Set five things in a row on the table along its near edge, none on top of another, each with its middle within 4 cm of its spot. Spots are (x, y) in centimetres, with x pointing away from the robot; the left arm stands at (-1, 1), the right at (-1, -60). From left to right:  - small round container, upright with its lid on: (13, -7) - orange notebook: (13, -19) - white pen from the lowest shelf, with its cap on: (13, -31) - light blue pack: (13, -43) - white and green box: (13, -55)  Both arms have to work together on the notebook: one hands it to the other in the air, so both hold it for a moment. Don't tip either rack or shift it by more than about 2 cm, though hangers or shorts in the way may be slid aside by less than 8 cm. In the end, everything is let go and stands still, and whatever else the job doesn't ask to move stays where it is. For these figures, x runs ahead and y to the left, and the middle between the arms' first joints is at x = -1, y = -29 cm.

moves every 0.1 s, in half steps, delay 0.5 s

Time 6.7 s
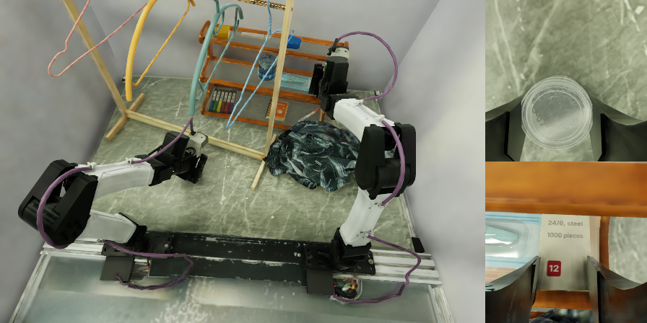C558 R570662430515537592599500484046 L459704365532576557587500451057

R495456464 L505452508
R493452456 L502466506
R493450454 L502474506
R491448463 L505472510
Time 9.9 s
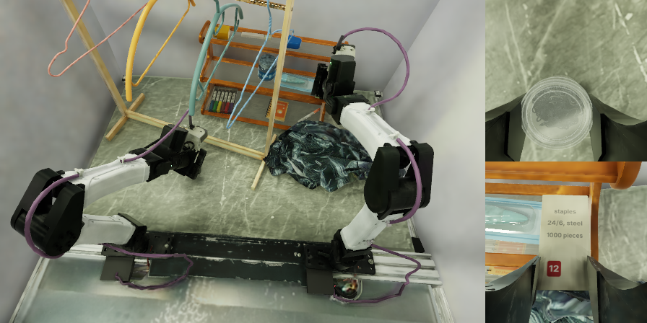C558 R568653419515538592599500484046 L459696365532576557587500451057

R498508500
R498508500
R498512470492498501490 L488500471500506500490
R498518440488494501490 L476498444500514500490
R496522410484492501490 L466498418498520500490
R496520416484492501490 L471498430496516500490
R494514412484492501490 L470506422492518501490
R492518410484490501490 L466518412486520503490
R492536390476488502490 L456522393486524503490
R492536410478490502490 L468518414486520503490
R490530411478490502490 L470524414484520503490
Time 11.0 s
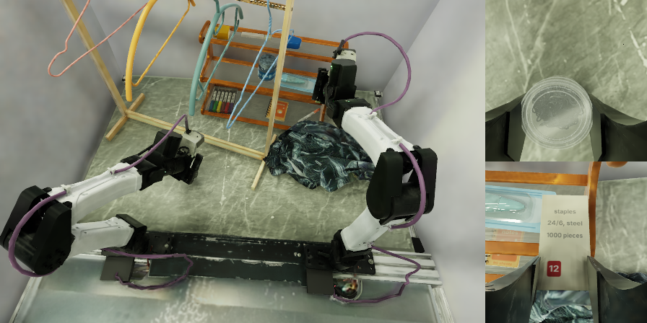C558 R569654413514540590599499485046 L456694360535573559585502447057

R487536407478488502490 L472534410482522503490
R488548387472486500490 L463538398480522505490
R485546377472486500490 L472546412484520503490
R485542379472486500490 L483556431484516501490
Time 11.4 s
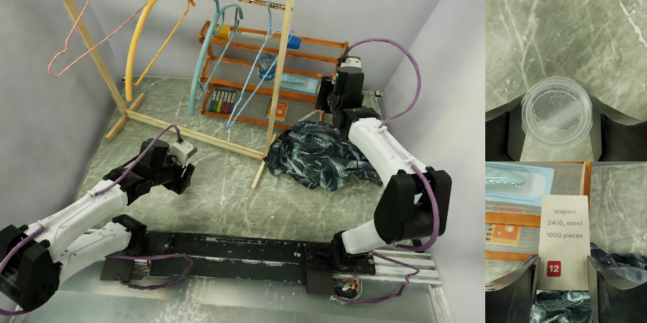C558 R569653402511543589599500487046 L452692351540571558581503441057

R486548381470486500490 L492574446480514501490
R488560381468486500490 L495570458480510501490
R487570379464488501490 L500550472486506499490
R487576377464488501490 L505536482492506497490
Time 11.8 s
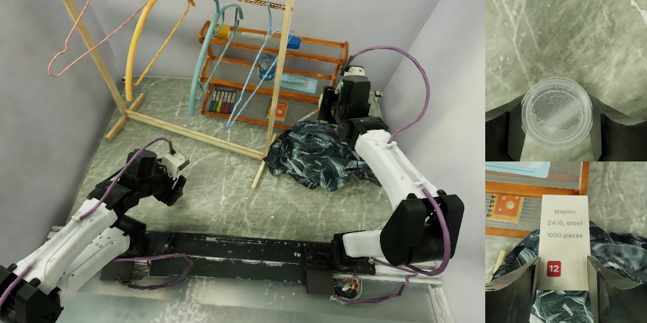C558 R569653391508548587600500491046 L447692342543571556576504435057

R489566405468490500490 L507524487494504496490
R491572406468492500490 L507516489496504494490
R491576404466494500490 L507508491496504494490
R490586390464494501490 L507508491496502494490
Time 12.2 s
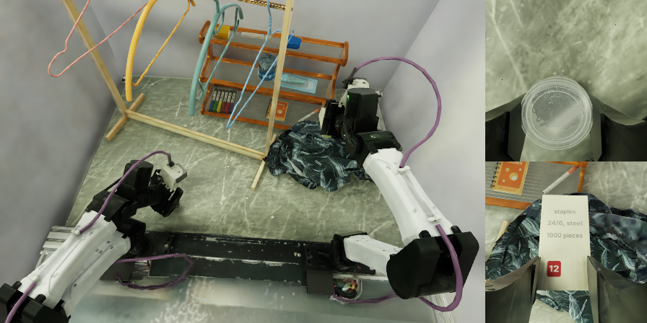C558 R568654377504553585600500495046 L445700336544574550573503432057

R491572408468496500490 L507508489496504494490
R495570408470498500490 L507510489496502496531
R495576406468498500490 L505508490496502496531
R496588392464498501490 L504506494496502496526
